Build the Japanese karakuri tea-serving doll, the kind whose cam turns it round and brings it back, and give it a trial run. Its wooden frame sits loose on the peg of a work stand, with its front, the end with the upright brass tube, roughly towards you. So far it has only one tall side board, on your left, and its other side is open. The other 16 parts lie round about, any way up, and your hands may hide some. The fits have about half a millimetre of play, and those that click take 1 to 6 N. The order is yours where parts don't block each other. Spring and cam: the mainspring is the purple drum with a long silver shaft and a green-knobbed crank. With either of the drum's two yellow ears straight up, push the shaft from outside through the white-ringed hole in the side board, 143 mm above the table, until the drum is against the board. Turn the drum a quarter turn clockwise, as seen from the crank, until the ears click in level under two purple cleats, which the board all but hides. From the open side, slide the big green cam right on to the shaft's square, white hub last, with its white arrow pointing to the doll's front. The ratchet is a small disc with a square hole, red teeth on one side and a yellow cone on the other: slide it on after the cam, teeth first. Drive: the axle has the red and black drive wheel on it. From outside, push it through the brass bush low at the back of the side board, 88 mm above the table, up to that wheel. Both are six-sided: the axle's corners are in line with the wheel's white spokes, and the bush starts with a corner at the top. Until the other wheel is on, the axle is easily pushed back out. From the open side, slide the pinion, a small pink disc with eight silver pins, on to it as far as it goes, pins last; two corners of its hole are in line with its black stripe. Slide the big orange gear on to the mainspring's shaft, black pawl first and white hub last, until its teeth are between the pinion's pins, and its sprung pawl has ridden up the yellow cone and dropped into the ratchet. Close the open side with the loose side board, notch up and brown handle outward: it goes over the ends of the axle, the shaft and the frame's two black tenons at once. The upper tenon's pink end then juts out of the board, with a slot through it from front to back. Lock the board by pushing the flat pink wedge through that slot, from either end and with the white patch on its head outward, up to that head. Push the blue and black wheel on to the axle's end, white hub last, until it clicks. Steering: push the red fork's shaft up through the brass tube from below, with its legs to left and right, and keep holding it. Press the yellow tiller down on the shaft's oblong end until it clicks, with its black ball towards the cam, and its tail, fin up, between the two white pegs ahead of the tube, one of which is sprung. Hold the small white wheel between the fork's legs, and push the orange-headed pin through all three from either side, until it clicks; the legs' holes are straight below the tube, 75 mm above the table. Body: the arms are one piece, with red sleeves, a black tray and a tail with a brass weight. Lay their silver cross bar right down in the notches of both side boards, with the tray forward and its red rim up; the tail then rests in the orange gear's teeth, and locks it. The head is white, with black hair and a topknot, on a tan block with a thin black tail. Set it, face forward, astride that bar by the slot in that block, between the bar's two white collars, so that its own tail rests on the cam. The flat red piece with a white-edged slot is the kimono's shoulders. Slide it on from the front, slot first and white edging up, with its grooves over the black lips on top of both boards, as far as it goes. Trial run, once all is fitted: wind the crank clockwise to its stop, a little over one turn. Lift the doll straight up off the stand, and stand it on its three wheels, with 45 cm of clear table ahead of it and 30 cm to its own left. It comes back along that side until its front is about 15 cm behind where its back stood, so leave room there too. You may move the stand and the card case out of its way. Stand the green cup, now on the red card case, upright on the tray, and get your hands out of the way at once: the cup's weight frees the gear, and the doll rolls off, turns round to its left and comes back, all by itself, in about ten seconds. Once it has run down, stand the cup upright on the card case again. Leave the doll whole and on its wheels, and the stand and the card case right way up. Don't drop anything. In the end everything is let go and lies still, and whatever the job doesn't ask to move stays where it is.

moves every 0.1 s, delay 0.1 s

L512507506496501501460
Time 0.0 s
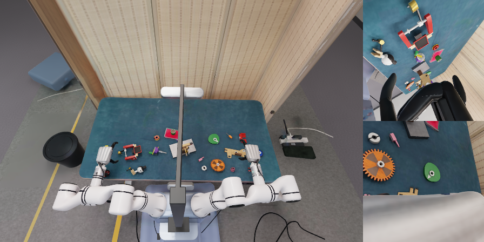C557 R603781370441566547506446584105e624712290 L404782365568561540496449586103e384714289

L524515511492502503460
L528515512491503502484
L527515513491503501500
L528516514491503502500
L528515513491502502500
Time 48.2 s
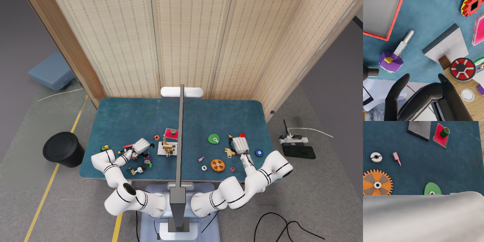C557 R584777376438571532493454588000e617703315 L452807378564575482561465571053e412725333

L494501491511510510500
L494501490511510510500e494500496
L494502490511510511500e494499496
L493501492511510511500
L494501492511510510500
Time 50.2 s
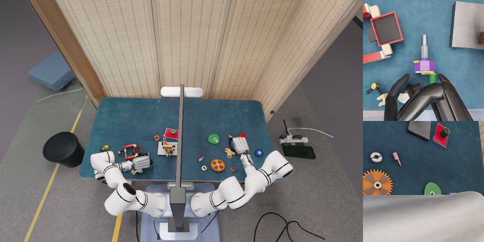C557 R584777376438571532493454588000e617703315 L446812363507597522600493502053e412727331

L502508501
L502515502
L502515501
L502512501
L502510502
L502508502
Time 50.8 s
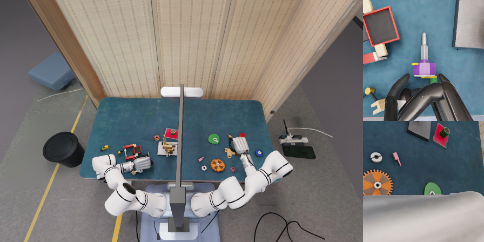C557 R584777376438571532493454588000e617703315 L446819364506598521600493502053e412732329

L502507502
L501505501
L501504501
L501505501
L500504501
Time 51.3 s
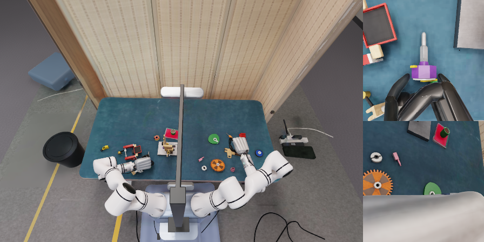C557 R584777376438571532493454588000e617703315 L446821364506598521600493502053e413734328

L500503501
L501501501500500500491
L501501500500500500491
hold
hold
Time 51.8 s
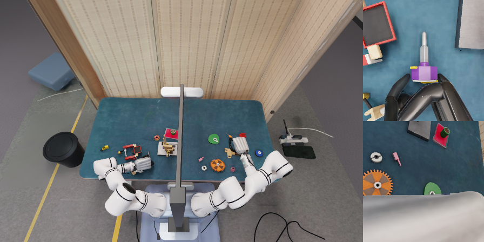C557 R584777376438571532493454588000e617703315 L446822364506598521600493502051e413736327

hold
hold
L500500501500500500460
L500501501500500500460
L500501501500500500461
L500501500500500500461
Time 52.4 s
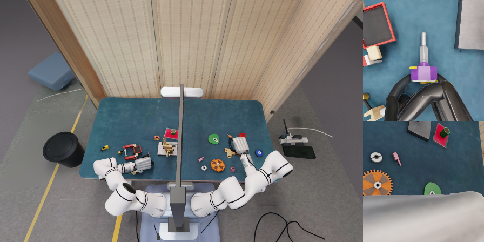C557 R584777376438571532493454588000e617703315 L447822365506597521600493501044e413735328

L500501499500500500461
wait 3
L500488500
L500476500500501501490
L500471504503503502490
L500474505504504502490
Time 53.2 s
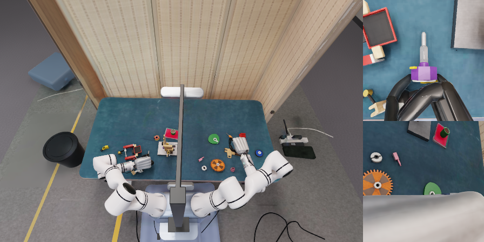C557 R584777376438571532493454588000e617703315 L447816365505597523600495499044e413729331

L501478505506507504490
L502481507509509505490
L503484508510511506490
L504487508511513507490
L504487509511513507490
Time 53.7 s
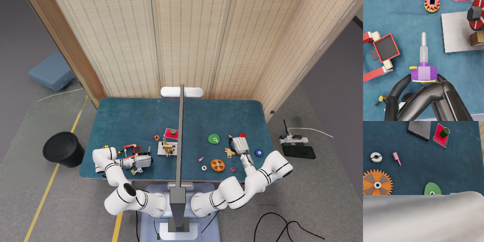C557 R584777376438571532493454588000e617703315 L448807367501593537598506482044e415721336

L503488509511513507490
L503488509512513507490
L503488509512513507490
L503489509511513507490
L503490509511513507490
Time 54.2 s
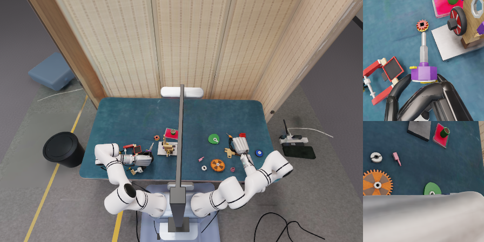C557 R584777376438571532493454588000e617703315 L450802371501583555590524463044e419716339

L502492509512513507490
L502493508512514507490
L501494508511514507490
L501494508511513507490
L501494508512513507490
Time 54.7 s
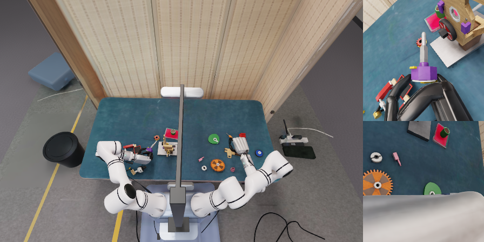C557 R584777376438571532493454588000e617703315 L451800375506572570576542451044e422714341

L501495507512514507490
L501495508512514507490
L501495508511513507490
L501495508511513507490
L501495508511514508490
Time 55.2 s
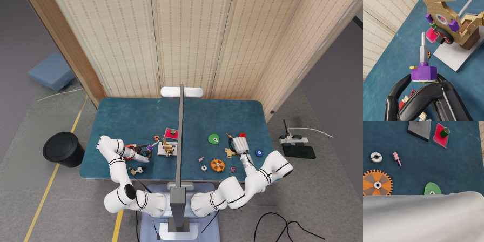C557 R584777376438571532493454588000e617703315 L451798378516557581557561445044e425712343

L501495508511514508490
L501494508511513508490
L501495508510513509490
L501495508510513509490
L501495508510513509490
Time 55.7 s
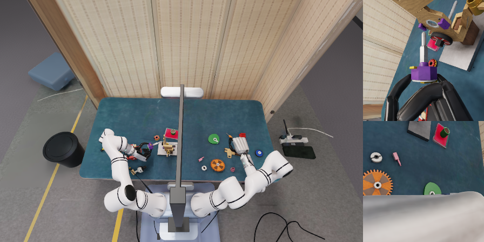C557 R584777376438571532493454588000e617703315 L452796382531542585530581449044e430707345

L501495507510513509490
L501495507510513508490
L501495507509512508490e508486501
L500497505506507505490e505489501
L502495506507507505490
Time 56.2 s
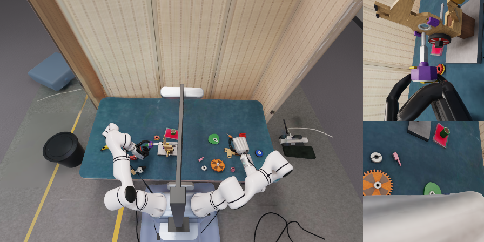C557 R584777376438571532493454588000e617703315 L452794385544534583508591459044e436702346

L501496506509511507490
L501496506506507505490
L500498502501502502490
L500498499
L501498500
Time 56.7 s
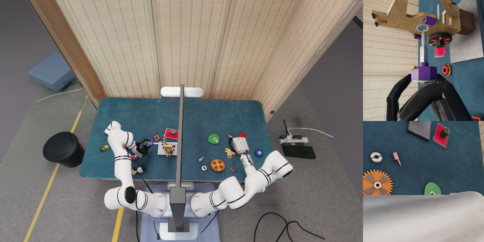C557 R584777376438571532493454588000e617703315 L452794387549531581498594465044e438699346

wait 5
L502499501
L504498502
L506499502
L507500500
L507501499
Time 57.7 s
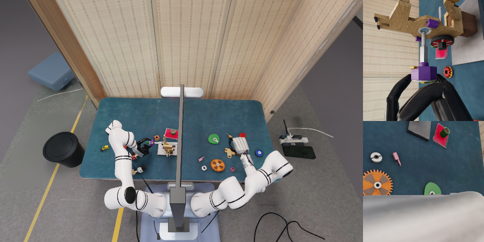C557 R584777376438571532493454588000e617703315 L454793387550531581498594466044e440698346

L507501499
L508501500
L508501500
L508501499
L508501499
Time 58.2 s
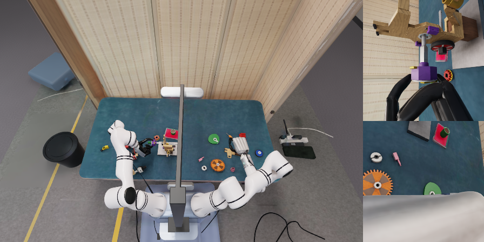C557 R584777376438571532493454588000e617703315 L458793387550531581498594466044e442697347

L507501499
L507501499
L508501499
L508501500
L507501500
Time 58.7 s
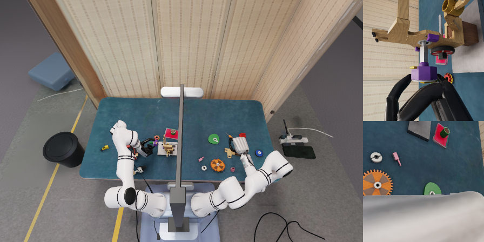C557 R584777376438571532493454588000e617703315 L461793387550531581498594466044e444697347

L508501499
L508501499
L508501499
L507501499
L507501499
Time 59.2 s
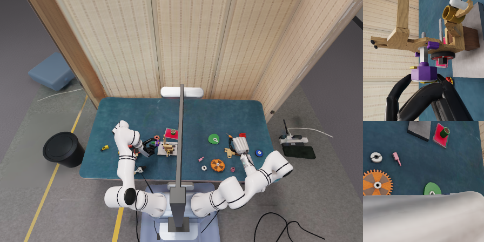C557 R584777376438571532493454588000e617703315 L464793387550531581498594466044e447696347

L507501499
L508501499
L508501499
L508501499
L508501499
